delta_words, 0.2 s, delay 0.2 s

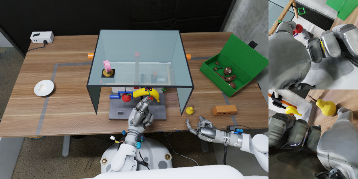R 317 835 321, -24 15 96, 97 9 23, 59, tips -69 -132 231, -68 -203 231, -28 -145 132, -7 -147 129, 13 -153 122. L 68 652 338, 69 -59 42, 19 71 68, 18, tips -64 154 216, -66 182 218, -33 152 123, -12 153 120, 8 160 113. Camera 868, 0 86 51, 100 0 0

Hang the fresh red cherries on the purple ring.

R tipaway 0 close 1t500500500i500500500r500500500 L up 2 away 14 tipaway 0 close 18t500500500r500500500
